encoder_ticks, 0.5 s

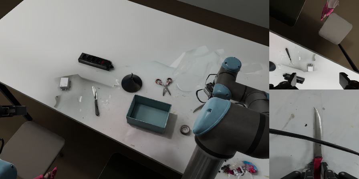R joints 63 -59 98 -129 -90 38, 616 -467 14, 0 0 -100, 90 43 0, 19. L joints 72 -126 112 -103 -82 -16, 375 365 414, 47 -1 -88, -1 100 -1, 88. Camera 2 -31 1105, 54 -2 -84, -4 -100 0
2765,1375,3163,579,1024,2480,19,2868,613,3320,877,1114,1863,88

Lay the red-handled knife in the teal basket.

2765,1325,3127,672,1022,2480,0,2868,613,3320,877,1114,1863,88
